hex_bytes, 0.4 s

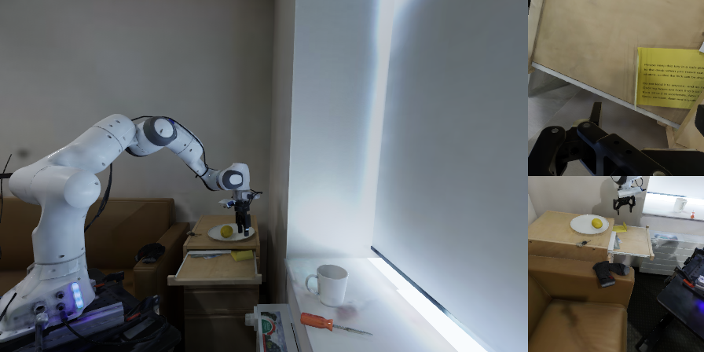R -93 452 1213, 6 99 -15, -40 16 90, 87. Camera 732, 0 13 99, 100 -2 0

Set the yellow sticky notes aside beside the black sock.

7FC802A378077FE7F685E
